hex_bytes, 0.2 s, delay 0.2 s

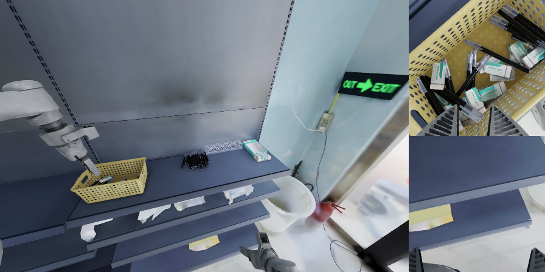R 255 860 272, 1 87 49, 100 -1 1, 119. L -510 428 413, 5 99 9, 88 0 -47, 35. Base. Camera 593, 0 50 86, 100 0 0

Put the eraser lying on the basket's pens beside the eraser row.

80080080080080080001C800800800800800800B2D8568297F6
